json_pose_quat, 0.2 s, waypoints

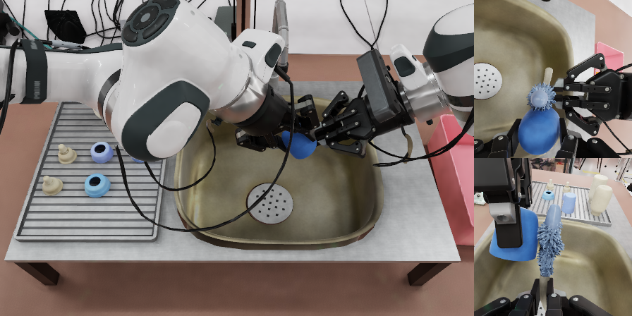R 441 -128 286, -2 80 -60, 99 12 12, 12. L 402 -90 334, 19 -55 -81, 6 -82 57, 48. Camera -1 7 873, 56 1 -83, 2 -100 0
{"right": {"position": [0.441, -0.128, 0.286], "rotation": [0.292, -0.575, -0.687, -0.335], "gripper": 0.012}, "left": {"position": [0.402, -0.090, 0.334], "rotation": [0.296, 0.950, 0.055, 0.081], "gripper": 0.048}}

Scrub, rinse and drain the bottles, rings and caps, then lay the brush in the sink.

{"right": {"position": [0.452, -0.138, 0.266], "rotation": [0.299, -0.566, -0.695, -0.327], "gripper": 0.000}, "left": {"position": [0.402, -0.091, 0.335], "rotation": [0.295, 0.951, 0.057, 0.079], "gripper": 0.008}}
